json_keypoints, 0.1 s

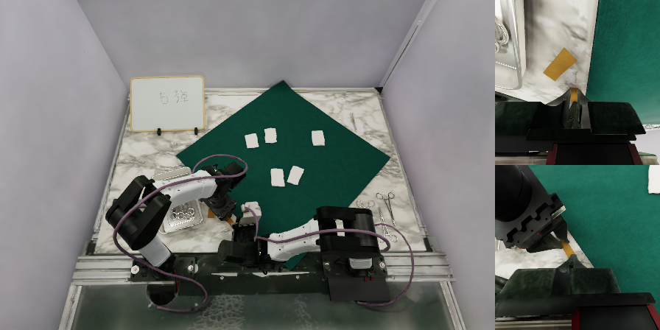R 137 72 21, 84 27 -47, 17 -95 -24, 0. L 174 111 13, 6 5 -100, 68 -73 1, 17. Camera -154 41 950, 49 -1 -87, -2 -100 0
{"right": {"points": [36.1, 39.3, 77.9, 134.8, 81.4, 23.3, 138.3, 62.3, 18.4]}, "left": {"points": [166.2, 104.6, 132.9, 186.3, 97.3, 13.4, 161.4, 124.2, 13.2]}}

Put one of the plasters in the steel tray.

{"right": {"points": [14.2, 36.6, 130.8, 113.2, 78.7, 76.7, 116.6, 59.6, 71.7]}, "left": {"points": [168.9, 104.3, 143.9, 185.6, 101.4, 24.3, 166.8, 121.7, 24.3]}}
